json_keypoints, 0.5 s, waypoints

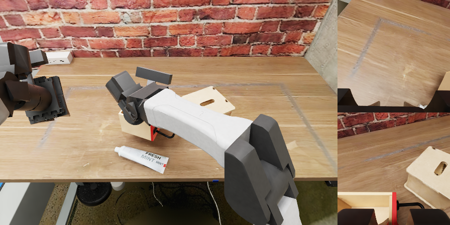R 455 58 135, 80 -27 -53, -34 -94 -4, 10. L 382 324 199, 69 14 -71, 29 -95 9, 41. Camera 2 17 608, 70 1 -72, 1 -100 0
{"right": {"points": [358.6, 89.9, 199.2, 459.9, 71.7, 135.6, 449.6, 43.4, 134.5]}, "left": {"points": [299.8, 307.0, 284.3, 391.1, 294.9, 201.6, 373.6, 352.9, 196.1]}}

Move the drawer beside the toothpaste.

{"right": {"points": [384.6, 106.2, 142.5, 482.4, 77.3, 78.4, 474.9, 58.7, 78.4]}, "left": {"points": [303.0, 309.3, 293.2, 396.4, 301.2, 212.2, 376.2, 359.5, 206.9]}}
